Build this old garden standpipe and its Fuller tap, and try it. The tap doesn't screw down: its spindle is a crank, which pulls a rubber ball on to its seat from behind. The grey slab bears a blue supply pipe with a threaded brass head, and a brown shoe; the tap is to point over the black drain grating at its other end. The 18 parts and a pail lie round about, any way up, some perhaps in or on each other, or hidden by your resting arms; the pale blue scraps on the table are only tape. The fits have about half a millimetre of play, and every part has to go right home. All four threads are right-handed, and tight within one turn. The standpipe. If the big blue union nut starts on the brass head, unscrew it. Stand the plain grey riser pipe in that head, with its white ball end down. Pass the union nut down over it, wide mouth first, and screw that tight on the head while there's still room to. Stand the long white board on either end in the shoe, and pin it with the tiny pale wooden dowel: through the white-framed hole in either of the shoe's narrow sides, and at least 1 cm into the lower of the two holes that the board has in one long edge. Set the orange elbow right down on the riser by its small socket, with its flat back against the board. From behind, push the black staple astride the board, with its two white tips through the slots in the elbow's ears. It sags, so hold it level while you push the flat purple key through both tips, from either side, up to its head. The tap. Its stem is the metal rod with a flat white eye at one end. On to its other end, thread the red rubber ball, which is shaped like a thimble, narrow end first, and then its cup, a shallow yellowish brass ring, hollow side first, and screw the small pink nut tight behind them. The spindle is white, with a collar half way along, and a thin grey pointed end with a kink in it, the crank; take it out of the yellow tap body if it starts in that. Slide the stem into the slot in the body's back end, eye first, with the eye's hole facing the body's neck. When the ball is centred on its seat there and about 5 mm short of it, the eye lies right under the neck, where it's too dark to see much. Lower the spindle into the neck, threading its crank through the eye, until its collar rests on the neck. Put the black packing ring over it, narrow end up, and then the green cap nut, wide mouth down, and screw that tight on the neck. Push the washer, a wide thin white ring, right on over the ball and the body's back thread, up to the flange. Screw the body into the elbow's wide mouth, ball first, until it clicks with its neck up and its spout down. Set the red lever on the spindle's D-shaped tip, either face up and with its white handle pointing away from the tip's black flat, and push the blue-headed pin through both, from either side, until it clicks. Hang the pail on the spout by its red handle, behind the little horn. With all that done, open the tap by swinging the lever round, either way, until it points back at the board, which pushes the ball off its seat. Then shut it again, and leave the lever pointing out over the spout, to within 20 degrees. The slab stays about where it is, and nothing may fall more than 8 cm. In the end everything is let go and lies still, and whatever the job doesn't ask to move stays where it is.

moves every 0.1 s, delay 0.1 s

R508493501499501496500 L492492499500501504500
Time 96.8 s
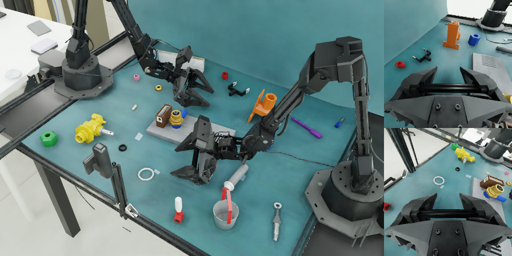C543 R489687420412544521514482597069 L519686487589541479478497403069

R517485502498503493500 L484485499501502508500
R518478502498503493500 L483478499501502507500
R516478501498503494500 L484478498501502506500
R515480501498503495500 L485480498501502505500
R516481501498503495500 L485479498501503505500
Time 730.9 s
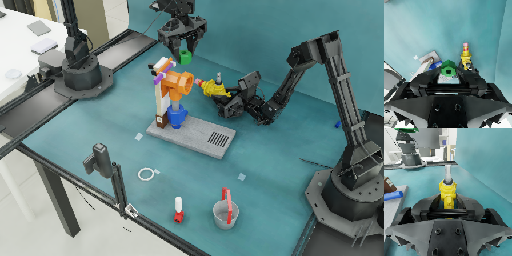C543 R525689499431511572572502569040 L499653495500600498579501561041

L530501502499489498500
L531501503499488498500
L531501503499487498500
L531500503499487498500
L533501503499486499500
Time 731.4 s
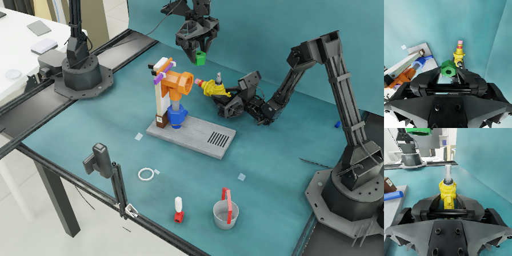C543 R525689499431511572572502569040 L510655496501600498568501574041

L534502504499486498500
L531502504499488498500
L523500502499491498500
L518501501500493498500
L515502500500495498500
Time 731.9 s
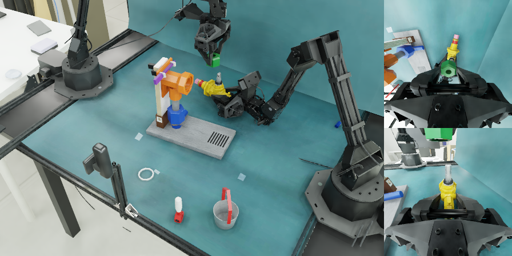C543 R525689499431511572572502569040 L520658498501600498553501585041

L514502500499496498500
L511499500499497498500
L508499500499498497500
L506500499499499497500
L505503499
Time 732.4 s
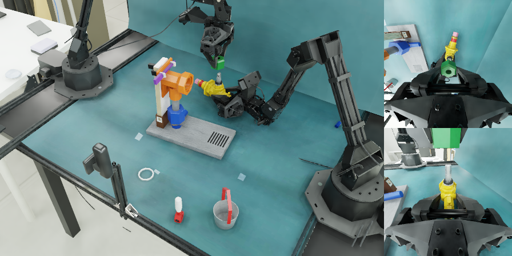C543 R525689499431511572572502569040 L524661498501600498550501587041

L503506499
L502505499
L502502499
L502500499
hold
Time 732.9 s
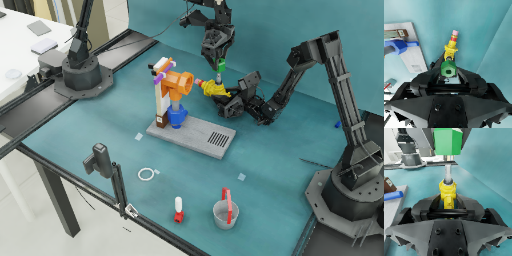C543 R525689499431511572572502569040 L524663498502600498550501587041

L501498500
L501498500
L501498500
L501497499
L501497499
L502497499
L501497499
L502497499
L501497500
L501497500
L501497499
L501497499
L501497500
L501497499
L501497500
L501497500
L501497499
L501497500
L502503500
L502510500501499498500
L502507499
L501509499
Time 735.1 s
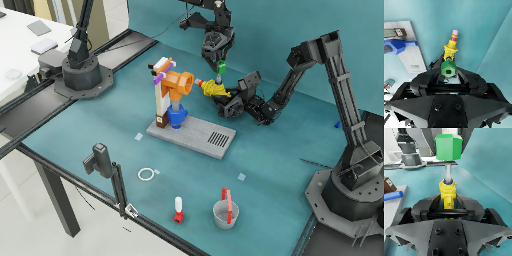C543 R525689499431511572572502569040 L525665499503600498549500587041

L500510498
L500511498
L500507498
L500507497
L501507497
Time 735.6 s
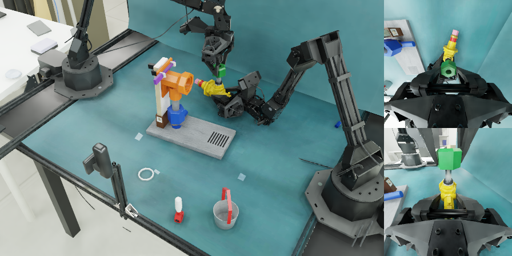C543 R525689499431511572572502569040 L525669499504600499548499588041

L501508497
L500509497
L500507497
L501503497
L501501497
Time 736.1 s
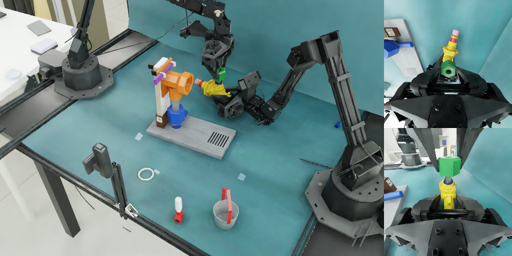C543 R525689499431511572572502569040 L525672499504600499548500588041

L500500497
L500499497
L500499497
L500499497
L500499497
L500499497
L500499498
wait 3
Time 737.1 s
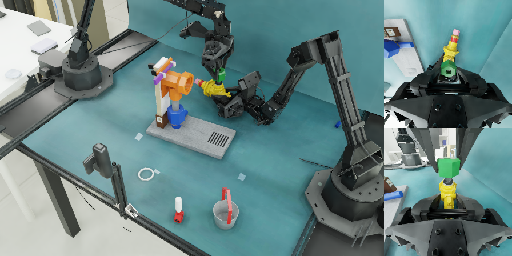C543 R525689499431511572572502569040 L525672498503600499549499587041

hold
L500500499499501501500
L499500499
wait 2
L501503500
L501506500
L501509500
L500511501
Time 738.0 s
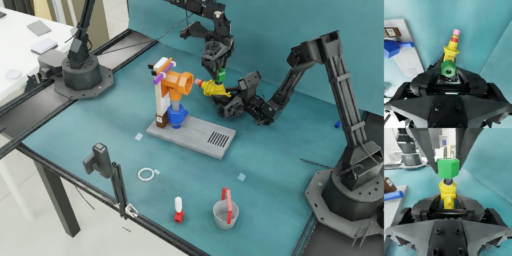C543 R525689499431511572572502569040 L525672498504600498549500587041

L499509501
L499510501
L500510500
L499510501
L499507500
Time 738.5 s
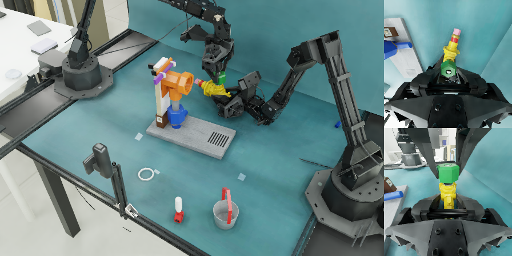C543 R525689499431511572572502569040 L525675498504600498549500587041

L499505500
L499504500
L499503501
L499503500
L499503500
L499503500
L499503500
L499503500
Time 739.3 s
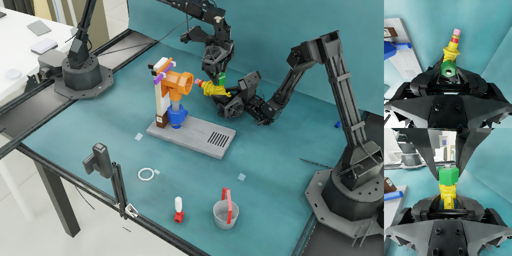C543 R525689499431511572572502569040 L525676498503600498550500587042

L499502500
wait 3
L499500501
hold
hold
L500502500
L500504500
L500506500
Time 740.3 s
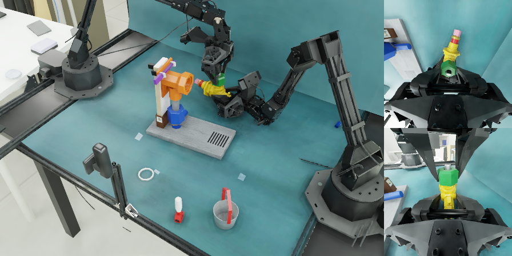C543 R525689499431511572572502569040 L525677498503600498550500587042

L500507500
L500507500
L500508500
L500506500
L500504500
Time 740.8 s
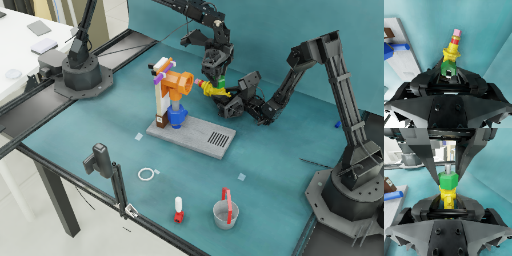C543 R525689499431511572572502569040 L525680498503600498549500587042

L500502500
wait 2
L500503500
L500504500
L499504500501523500500
L499504500502545500500
L499504500502557500500
L500504500502559499500
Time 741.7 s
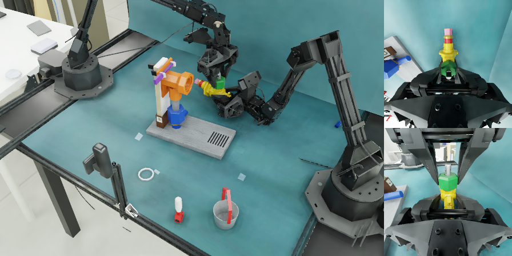C543 R525689499431511572572502569040 L525680498503600498583498556042

L500503500502560499500
L500503499501559499500
L500502500501559499500
L499502499502559500500
L499502499501537500500
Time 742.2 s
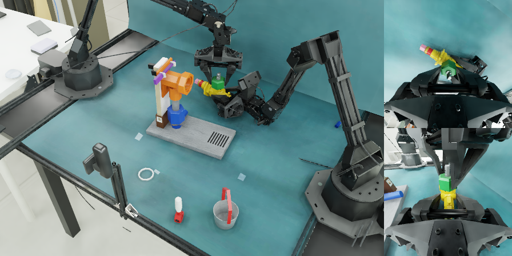C543 R525689499431511572572502569040 L526680498504600498592496462042

L499502500501514501500
hold
hold
hold
L499502500
L499503500
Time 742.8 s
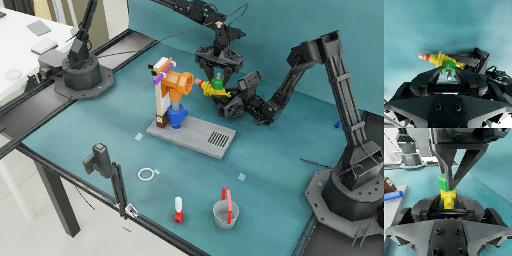C543 R525689499431511572572502569040 L526680498503600498587496451042

L499503500501524500500
L499503500501548499500
L499503500502560499500
L499503500502561499500
L499502499502561499500
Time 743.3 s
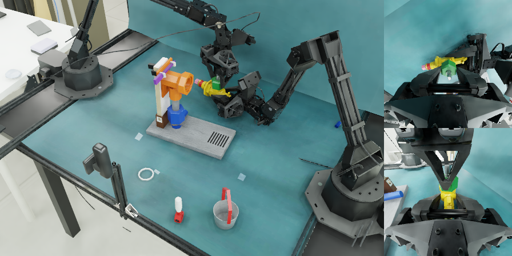C543 R525689499431511572572502569040 L526681498504600497545496411042

L499502500502561499500
L499502500501538500500
L499502501501515500500
hold
L499502500
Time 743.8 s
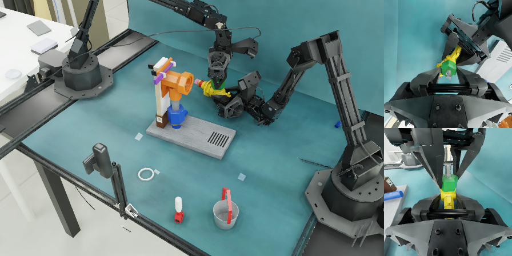C543 R525689499431511572572501569040 L526681498503600497483498401042

L499502501
L499502501
L499502501
L499502501
L499502501
L499502501
L499502501
L499502501
L499502501
L499502501
L499503501
L499503501501518500500
L499503501501535499500
L499503501501544499500
L499502501501545499500
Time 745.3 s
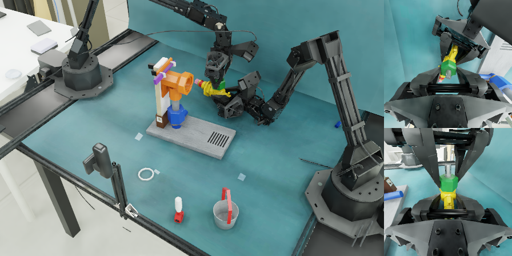C543 R525689499431511572572502569040 L526681498503600497451499413042

L499502500501530500500
L499502500501515500504
L500502500501506500500
L500502500500504500500
L500502500500504500500
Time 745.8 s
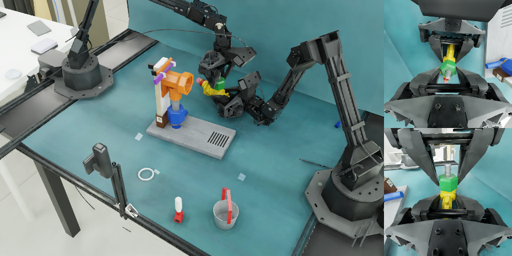C543 R524689499431511572572503569040 L525681498502600497432499427043

L500502500500504500500
L500502500500504500500
L500502500501504500500
L500502500501503500500
L500502500500503500500
L500502501500503500500
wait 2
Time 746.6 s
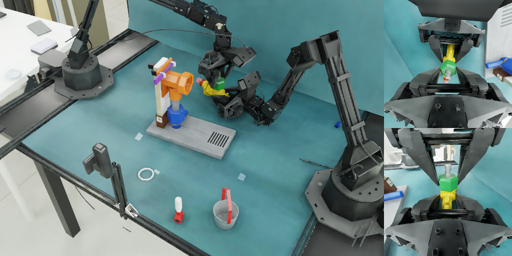C543 R524689499431511572572503569040 L525681498502600497431500427043

hold
L500502500500503500490
hold
hold
hold
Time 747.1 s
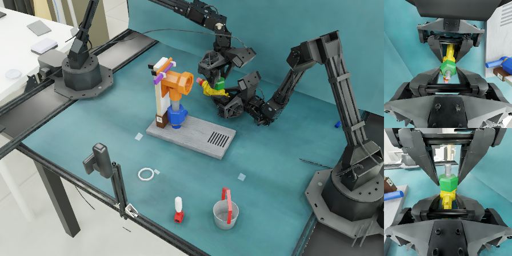C543 R524689499431511572572502569040 L525681498502600497430499428043

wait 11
L500500500
L500499500
hold
hold
hold
hold
L501499500500501499517
L501499500500501499517
L501499501500498500512
L502497500500497499500
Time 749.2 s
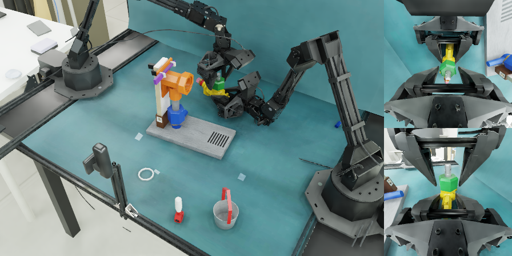C543 R524689499431511571572502569040 L525682498501600498427499431058

L502495500500496499500
L503494499499496498500
L503494499499496498500
L503494499499496498500
L503494499499496498500
L503494499499497498500
L503494499499496498500
L503494499499496498500
L503494499499496498500
L503494499499496498500
L503494499499496498500
L504494499499496498500
L503494499499496498500
L503494499499496498500
L503494499499496498500
L503494499499496498500
L503483499499496498500
L503473500499497498500
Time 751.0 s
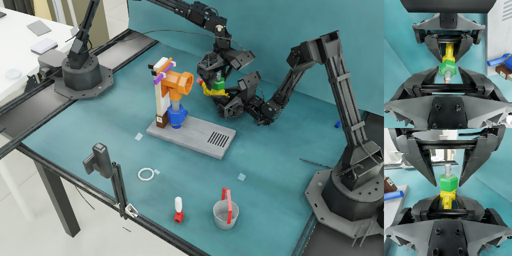C543 R524689499431511572572502569040 L524682498500600498428499431059

L504466500499498498500
L506463500499498496500
L504458498499497496500
L503453497500496496500
L499441490500493496500
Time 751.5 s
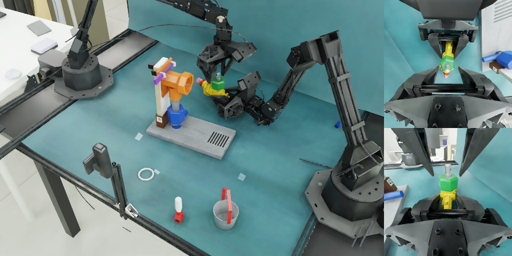C543 R524689499431511572572502569040 L524672498498600498430498429059

L495432484500492496500
L491427477499492496500
L488426475499492496500
L486428473499492496500
L484430472500492497500
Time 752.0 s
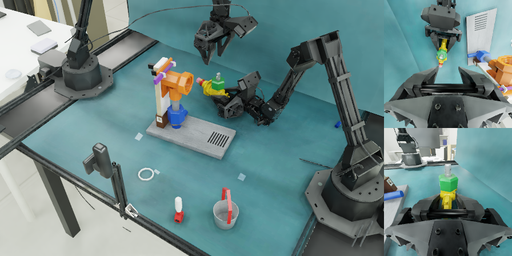C543 R524689499431511572572502569040 L519648490499600499439498421059

L483441472500493497500
L483450473499493497500
L485463478499495497500
L488470482499496497500
L485473478499495496500
